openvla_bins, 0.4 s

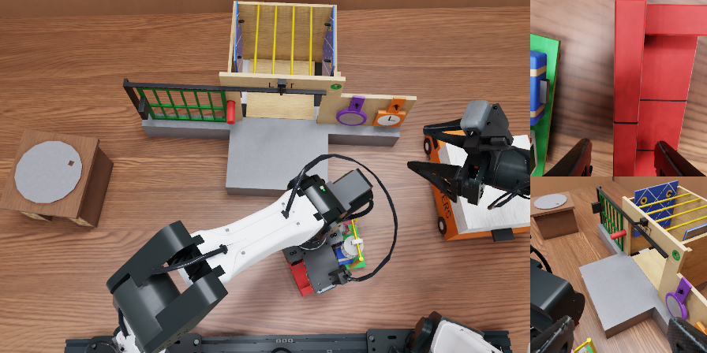R 227 -40 641, -81 -27 51, 47 -82 31, 59. L 77 133 846, 4 40 92, -92 38 -12, 36. Camera 893, 0 -33 -94

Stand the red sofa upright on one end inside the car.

128 128 128 128 128 128 165 127 127 128 129 128 127 99
